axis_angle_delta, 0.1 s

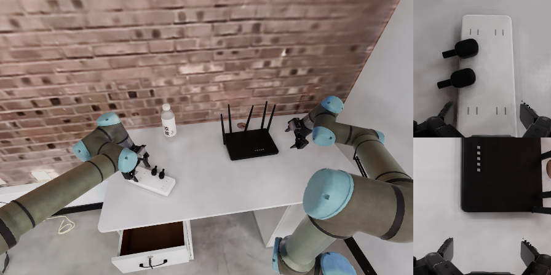R 571 -563 82, 37 14 -92, 93 0 37, 88. L 502 185 40, -14 -23 -96, -86 52 0, 88. Camera -117 -16 817, 72 -12 -69, -16 -99 0

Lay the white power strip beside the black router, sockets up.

right rotation: 0.12 -0.77 0.63 0.1; gripper: 8.7
left position: 0.0 0.0 -0.9; rotation: 0.11 0.49 -0.86 0.1; gripper: 8.7
